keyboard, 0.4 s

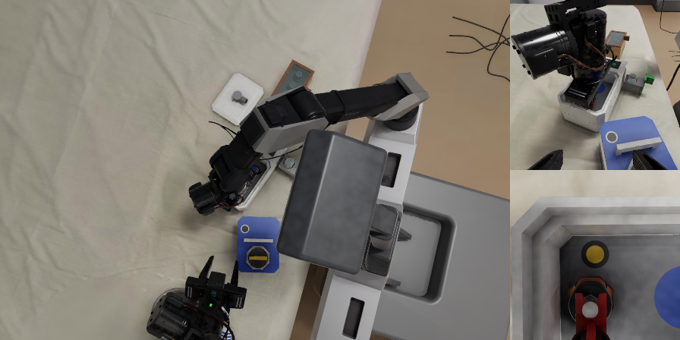R -47 989 119, 0 100 0, 57 0 82, 4. L -67 819 -56, 14 71 69, 98 0 -20, 47. Camera 1062, 0 98 18, 100 0 0

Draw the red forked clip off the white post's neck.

R> d9 r1 s6 x4
